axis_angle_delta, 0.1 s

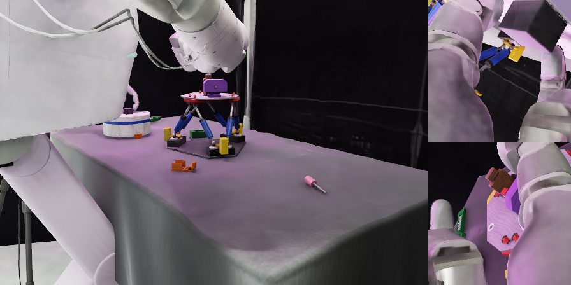R 338 -115 289, 83 51 23, 53 -85 -2, 51, tips -56 -67 199, -53 -127 198, -27 -78 95, -8 -80 90, 11 -87 79. L 318 341 92, 9 -58 -81, 99 13 2, 40, tips -53 70 195, -52 121 195, -30 81 94, -8 84 90, 10 90 79. Camera -225 -891 267, 58 78 -22, 80 -60 0

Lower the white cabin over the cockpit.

right position: 0.0 0.0 0.0; rotation: -0.24 -0.38 -0.89 0.1; gripper: 5.4; thumb: 0.0 0.0 0.0; index: 0.0 0.0 0.0
left position: 0.1 0.0 -0.4; rotation: -0.03 -0.98 -0.17 0.2; gripper: 3.9; index: 0.0 0.0 0.0
